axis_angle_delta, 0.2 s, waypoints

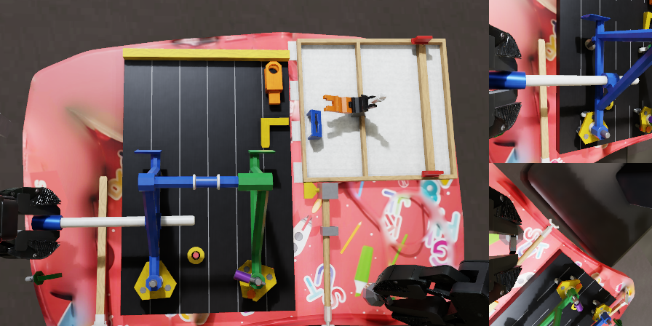R 213 -256 110, -7 60 -80, 71 59 38, 24. L 325 221 83, 0 -51 -86, -100 0 0, 21. Camera 301 7 858, 14 -8 -99, -1 -100 8

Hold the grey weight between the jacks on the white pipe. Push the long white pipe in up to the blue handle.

right position: -0.1 0.1 3.4; rotation: -0.02 -0.19 -0.98 2.5; gripper: 0.8
left position: 0.0 0.2 0.2; rotation: 0.91 -0.07 -0.41 1.0; gripper: 0.4
